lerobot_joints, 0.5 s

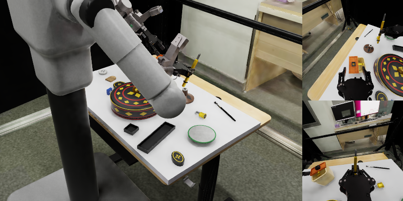R joints 25 38 -72 -102 57 -11 -58, 488 -113 166, 94 6 -34, -1 -98 -18, 10. L joints -27 34 30 -83 -9 35 -50, 525 136 153, 37 -62 -70, -85 -53 1, 65. Camera -359 -932 783, 51 66 -55, 79 -61 0
{"right_j1.pos": 25.0, "right_j2.pos": 38.0, "right_j3.pos": -72.3, "right_j4.pos": -102.3, "right_j5.pos": 56.5, "right_j6.pos": -10.6, "right_j7.pos": -58.0, "right_grip.pos": 14, "left_j1.pos": -26.9, "left_j2.pos": 34.1, "left_j3.pos": 30.2, "left_j4.pos": -83.1, "left_j5.pos": -8.7, "left_j6.pos": 35.5, "left_j7.pos": -50.1, "left_grip.pos": 93}

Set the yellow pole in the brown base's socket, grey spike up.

{"right_j1.pos": 24.2, "right_j2.pos": 35.7, "right_j3.pos": -77.1, "right_j4.pos": -93.8, "right_j5.pos": 43.8, "right_j6.pos": -18.8, "right_j7.pos": -53.6, "right_grip.pos": 0, "left_j1.pos": -26.9, "left_j2.pos": 34.1, "left_j3.pos": 30.2, "left_j4.pos": -83.1, "left_j5.pos": -8.7, "left_j6.pos": 35.5, "left_j7.pos": -50.1, "left_grip.pos": 91}
